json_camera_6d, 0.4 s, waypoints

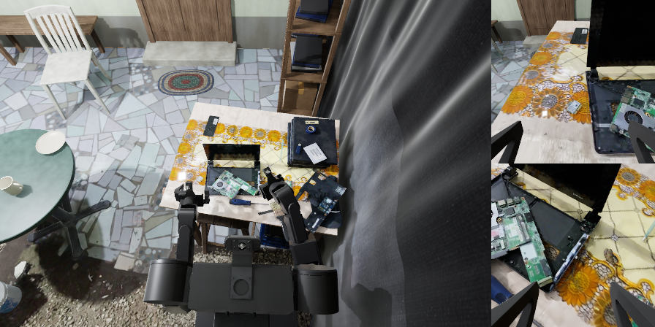R 96 85 1283, -32 -23 92, 86 -49 17, 66. L -228 103 1281, 2 -61 79, 100 3 0, 99. Camera 1265, -2 -51 -86
{"right": {"position": [0.096, 0.085, 1.283], "rotation": [-0.408, -0.844, -0.349, 0.857, -0.486, 0.173], "gripper": 0.066}, "left": {"position": [-0.228, 0.103, 1.281], "rotation": [0.022, -0.789, -0.614, 1.000, 0.030, -0.003], "gripper": 0.099}}

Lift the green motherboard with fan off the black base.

{"right": {"position": [0.000, 0.084, 1.331], "rotation": [-0.708, -0.687, -0.166, 0.592, -0.705, 0.392], "gripper": 0.066}, "left": {"position": [-0.228, 0.103, 1.281], "rotation": [0.022, -0.789, -0.614, 1.000, 0.030, -0.003], "gripper": 0.099}}
